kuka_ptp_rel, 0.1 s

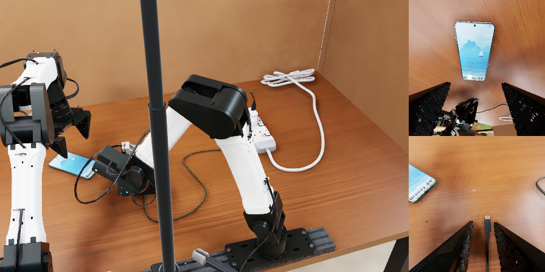R joints 56 112 54 -8 40 56, 308 -4 20, 71 -13 -69, -18 -98 -1, 34. L joints -9 144 135 -88 12 -59, 446 152 82, -14 -18 -97, 78 -62 0, 88. Camera -551 63 820, 76 -22 -61, -28 -96 0

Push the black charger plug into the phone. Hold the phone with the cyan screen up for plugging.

R: PTP_REL {A1 -0.06, A2 -0.08, A3 -0.17, A4 0.29, A5 -0.11, A6 -0.13}
R: GRIP(33.4)
L: PTP_REL {A1 0.04, A2 0.09, A3 -0.62, A4 0.43, A5 0.22, A6 -0.04}
